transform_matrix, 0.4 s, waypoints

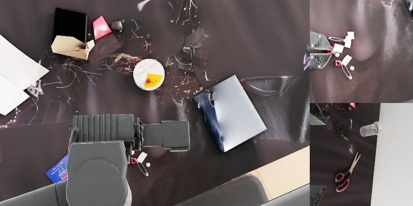R 369 -318 216, 76 25 -59, 30 -95 -2, 108. L 266 92 14, 0 0 -100, -97 26 0, 9. Camera 162 52 850, 20 -6 -98, -30 -95 0
right matrix: 0.572 0.302 0.763 0.369 0.164 -0.953 0.254 -0.318 0.804 -0.021 -0.595 0.216; gripper: 0.108
left matrix: -0.260 -0.966 0.000 0.266 -0.966 0.260 -0.002 0.092 0.002 0.000 -1.000 0.014; gripper: 0.009

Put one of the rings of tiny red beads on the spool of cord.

left matrix: -0.261 -0.965 -0.001 0.265 -0.965 0.261 -0.002 0.092 0.002 0.000 -1.000 0.042; gripper: 0.007
